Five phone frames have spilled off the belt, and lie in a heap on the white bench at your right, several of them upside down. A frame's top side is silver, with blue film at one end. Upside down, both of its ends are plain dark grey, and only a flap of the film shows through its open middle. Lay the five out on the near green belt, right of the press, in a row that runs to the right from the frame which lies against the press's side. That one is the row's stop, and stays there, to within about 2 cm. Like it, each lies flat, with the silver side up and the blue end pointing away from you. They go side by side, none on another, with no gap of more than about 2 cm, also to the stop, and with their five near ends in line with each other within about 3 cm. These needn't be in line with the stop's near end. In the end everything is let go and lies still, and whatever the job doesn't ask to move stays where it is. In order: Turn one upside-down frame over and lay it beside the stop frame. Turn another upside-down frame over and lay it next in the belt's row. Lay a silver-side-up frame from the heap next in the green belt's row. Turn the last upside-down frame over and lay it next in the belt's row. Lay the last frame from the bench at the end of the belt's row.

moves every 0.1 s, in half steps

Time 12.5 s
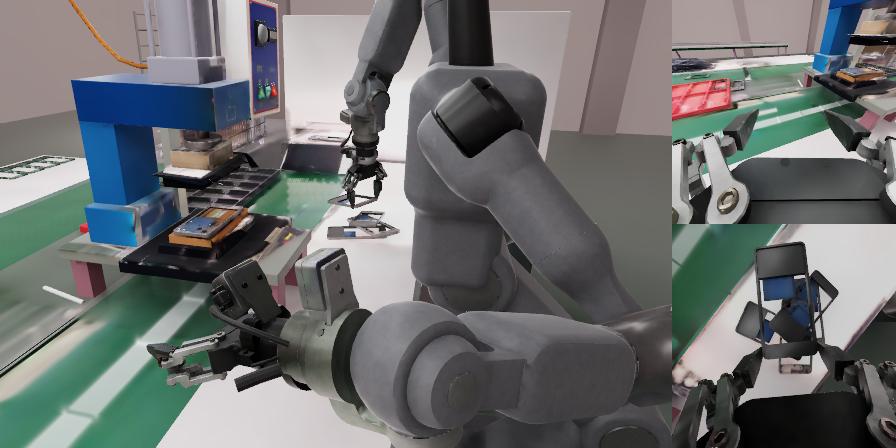C521 R521609550503597523584485553077e551450538 L457581364420527554556502583088e594588360

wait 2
R489494500493514506509
R477488499484526513500
R457484503481530518500
R451482503483532519500
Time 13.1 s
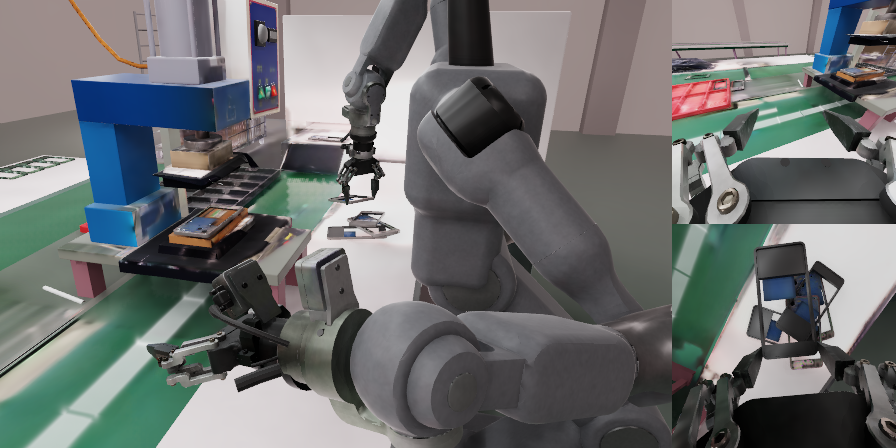C521 R517607549499599513592496538077e558450542 L457581364420527554556502583088e594588360

R445480502483532519500
R440480502481530518500
R439480506481530518500
R439480506481532518500
